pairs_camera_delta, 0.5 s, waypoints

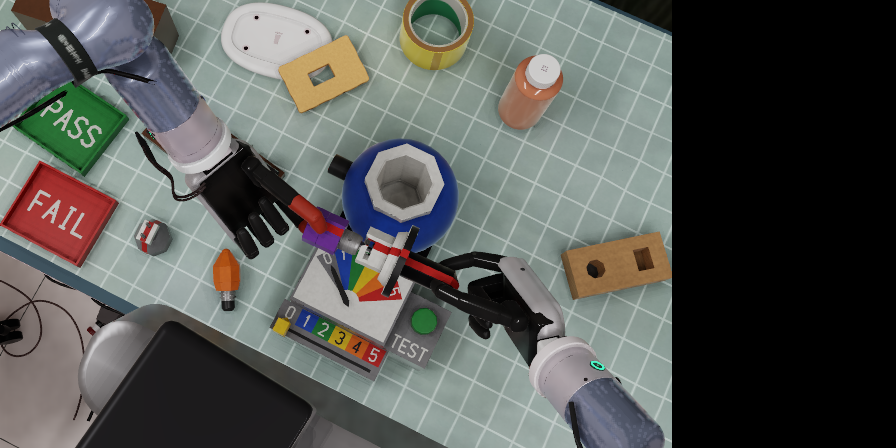R 104 53 824, -90 -43 9, 30 -46 84, 25, tips -13 72 145, -28 112 142, -27 76 81, -46 83 80, -63 89 75. L -18 7 833, 92 38 -10, -1 26 97, 35, tips 13 67 143, 28 118 141, 26 80 79, 43 81 74, 61 89 69. Camera 1109, 0 -22 -98

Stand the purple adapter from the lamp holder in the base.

R: position x=+0 y=+0 z=+0 grip=-25 thumb thumb_x=+0 thumb_y=+0 thumb_z=+0 index index_x=+0 index_y=-1 index_z=+0 | L: position x=-55 y=-44 z=+43 rotation rx=+25.4 ry=-1.0 rz=+21.9 grip=-35 thumb thumb_x=+0 thumb_y=+0 thumb_z=+0 index index_x=+0 index_y=+0 index_z=+0
